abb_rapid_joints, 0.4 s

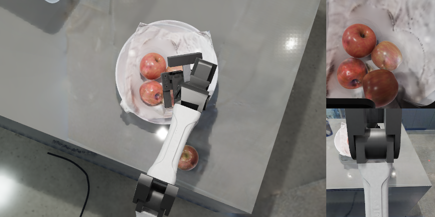R joints -1 130 127 -64 -21 -27, 495 34 124, 37 35 -86, 53 -84 -12, 74. Camera 169 -31 1301, 23 8 -97, 35 -94 0
MoveAbsJ [-0.9,129.9,126.6,-63.8,-20.8,-26.9], vmax, fine, tool0;
g_MoveTo 73.8;

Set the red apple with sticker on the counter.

MoveAbsJ [-0.1,131.9,125.4,-60.5,-19.9,-25.1], vmax, fine, tool0;
g_MoveTo 74.0;
